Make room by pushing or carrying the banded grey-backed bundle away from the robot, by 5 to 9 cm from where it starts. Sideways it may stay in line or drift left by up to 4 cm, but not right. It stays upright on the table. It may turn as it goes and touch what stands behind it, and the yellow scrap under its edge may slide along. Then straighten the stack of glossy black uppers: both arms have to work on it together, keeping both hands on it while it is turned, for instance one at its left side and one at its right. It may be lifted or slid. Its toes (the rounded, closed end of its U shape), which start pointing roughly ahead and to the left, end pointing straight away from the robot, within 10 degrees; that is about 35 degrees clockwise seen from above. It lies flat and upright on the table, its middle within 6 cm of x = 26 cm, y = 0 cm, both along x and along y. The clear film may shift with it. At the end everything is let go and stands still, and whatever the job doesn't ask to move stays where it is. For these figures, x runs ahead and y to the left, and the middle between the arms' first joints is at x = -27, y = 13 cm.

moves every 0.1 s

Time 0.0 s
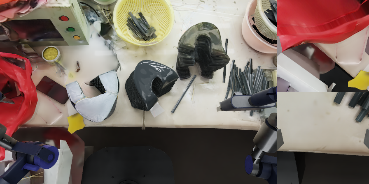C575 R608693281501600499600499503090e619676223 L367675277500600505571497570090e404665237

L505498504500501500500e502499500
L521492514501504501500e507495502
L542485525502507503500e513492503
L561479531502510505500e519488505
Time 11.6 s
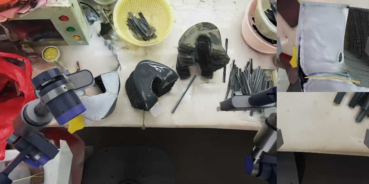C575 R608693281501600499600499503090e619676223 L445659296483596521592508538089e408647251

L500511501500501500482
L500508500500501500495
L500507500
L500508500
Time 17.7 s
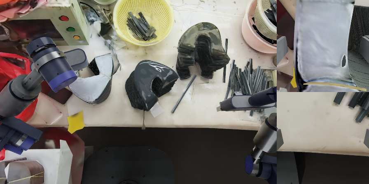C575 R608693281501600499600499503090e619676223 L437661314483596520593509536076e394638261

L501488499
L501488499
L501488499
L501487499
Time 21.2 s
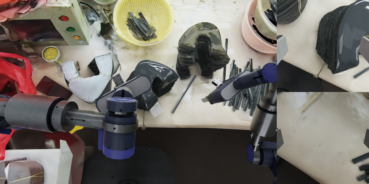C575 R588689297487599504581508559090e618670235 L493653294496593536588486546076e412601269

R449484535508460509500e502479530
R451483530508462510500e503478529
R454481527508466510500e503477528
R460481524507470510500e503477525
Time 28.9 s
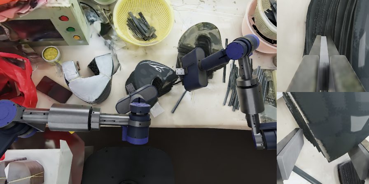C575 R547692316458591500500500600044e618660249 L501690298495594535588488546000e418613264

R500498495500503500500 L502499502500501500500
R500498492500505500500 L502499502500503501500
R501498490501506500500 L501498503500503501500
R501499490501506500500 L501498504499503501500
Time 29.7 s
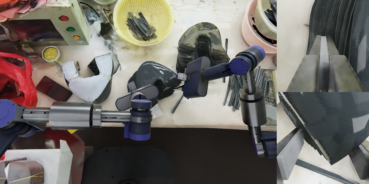C575 R548691310460591510523499597044e621665241 L501690299494594533593493536000e419611264

R498500490500506500500 L501500506500503501500e503492501
R498500490500505500500 L502499507500503501500
R498500490501505501500 L502499507500503501500
R498500490501506501500 L502500506500503501500
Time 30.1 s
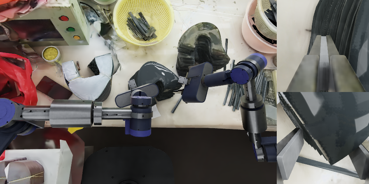C575 R549691306461591515534499594044e622668237 L500690301493594532595497531000e420609265

R497500490500506500500 L503500505500503501500
R497500490500506500500 L503499505500504501500
R497500491500505500500 L503499505500503501500
R497500491500505500500 L504499506500503501500
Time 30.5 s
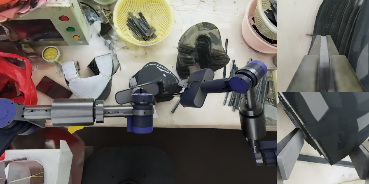C575 R549691302463591519545500589044e622671234 L500690303491594532597500526000e421608264

R496499491501506500500 L504500506500503501500
R496499491501506501500 L504500505500503501500
R496500491500505501500 L505499505500504501500
R495500491500505500500 L506500505500503501500
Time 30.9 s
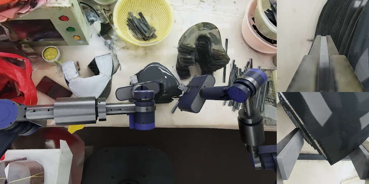C575 R549691299465591522554500584044e621673230 L500690305490594532598504520000e422608264

R495499492501506500500 L506500505500503501500
R495500492501506500500 L506499504500504500500
R495500492501505500500 L506500504500503500500e505493499
R495499493500504500500 L505500504500503501500e506493498
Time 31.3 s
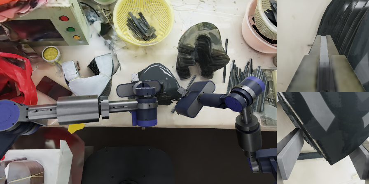C575 R548692295469591527564499577044e620675227 L500690307488594532599507515000e424606263

R495499494500504501500 L506499504
R501500494 L500500503
R507499494 L494500504
R507498494 L494495501
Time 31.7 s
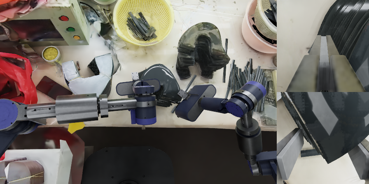C575 R548691292468591527565500576044e620676225 L500690308490594532599506514000e424605264

R507498495 L495490498
R506495496500500500540 L496488497
R504493496500500500540 L497487497
R504492497500500500528 L498487498
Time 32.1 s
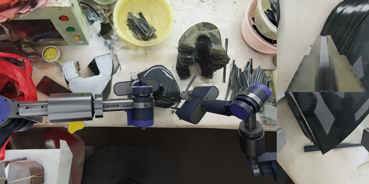C575 R549689290467590527564500577086e621676224 L499684307491594533599505513000e421602265

R503491498500500500507 L498487498
R503491499 L499487498
R502490499 L500487498
R501490499 L499487498500501500527
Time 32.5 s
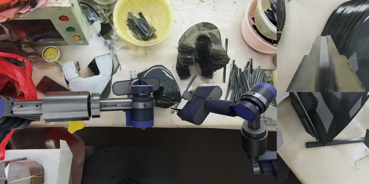C575 R550685289467591527564500577090e621675226 L499679306491594533599505513007e420599266

R501490500 L499487498500501500527
R501490500 L500487498500500500540
R500490500 L500487498500500500527e501487501
R500495501e503496506 L500492499500500500509e501490501
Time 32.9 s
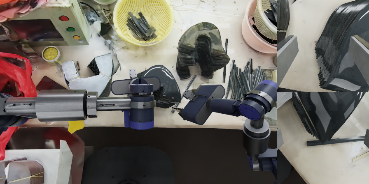C575 R550681289467590527564500577090e620674229 L498673305491594533599505513054e420596267

Re505497503 L500497501
hold
hold
hold
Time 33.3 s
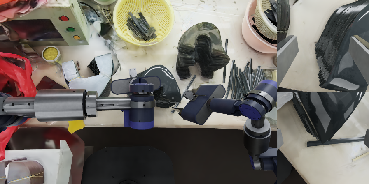C575 R550681289467590527564500577090e621673229 L499673305491594533599505513054e420595267

hold
hold
hold
hold
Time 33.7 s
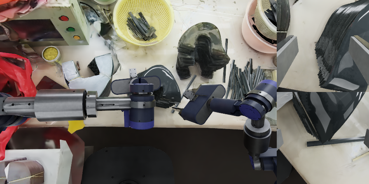C575 R550681289467590527564500577090e621673230 L499673305491594533599505513054e420595267

hold
hold
hold
hold
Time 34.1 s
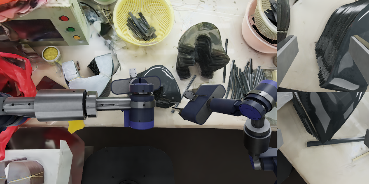C575 R550681289467590527564500577090e621673230 L499673305491594533599505513054e420595267

hold
hold
hold
hold
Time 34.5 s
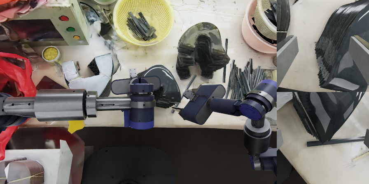C575 R550681289467590527564500577090e621673230 L499673305491594533599505513054e420595267

done
